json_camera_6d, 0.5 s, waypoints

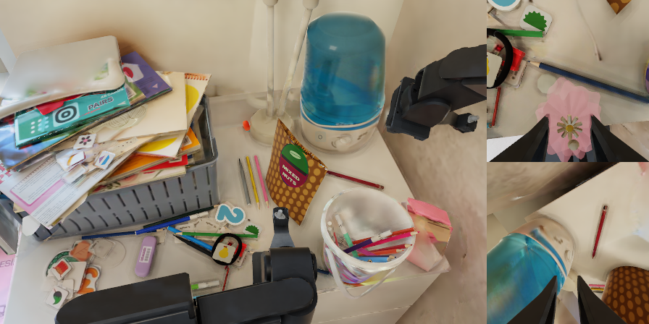R 292 -73 796, -7 24 97, -30 92 -25, 21. L 65 209 762, -1 32 95, 100 -2 2, 41. Camera 765, 0 -63 -78
{"right": {"position": [0.292, -0.073, 0.796], "rotation": [0.952, 0.305, -0.012, -0.298, 0.921, -0.249], "gripper": 0.021}, "left": {"position": [0.065, 0.209, 0.762], "rotation": [-0.026, -0.948, 0.318, 1.000, -0.021, 0.021], "gripper": 0.041}}

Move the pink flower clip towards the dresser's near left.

{"right": {"position": [0.289, -0.074, 0.791], "rotation": [0.949, 0.314, 0.003, -0.303, 0.919, -0.253], "gripper": 0.022}, "left": {"position": [0.067, 0.221, 0.773], "rotation": [-0.025, -0.950, 0.312, 1.000, -0.021, 0.016], "gripper": 0.036}}
